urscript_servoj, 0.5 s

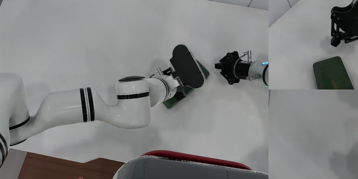R joints 41 99 -123 -44 -83 -37 234, 475 -128 51, 40 50 -77, -76 -29 -58, 0. L joints -44 -114 139 79 163 54 -203, 397 -19 64, 48 -30 -82, -77 -60 -23, 0. Camera 81 49 812, 34 6 -94, 18 -98 0
servoj([0.7153, 1.7208, -2.1409, -0.7605, -1.4539, -0.6510, 4.0782]) # right
rq_move(255) # right
servoj([-0.7698, -1.9940, 2.4217, 1.3786, 2.8444, 0.9494, -3.5441]) # left
rq_move(255) # left

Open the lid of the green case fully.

servoj([0.7153, 1.7208, -2.1409, -0.7616, -1.4545, -0.6503, 4.0783]) # right
servoj([-0.7908, -1.9990, 2.5033, 1.4632, 2.8897, 1.1022, -3.6409]) # left
rq_move(186) # left
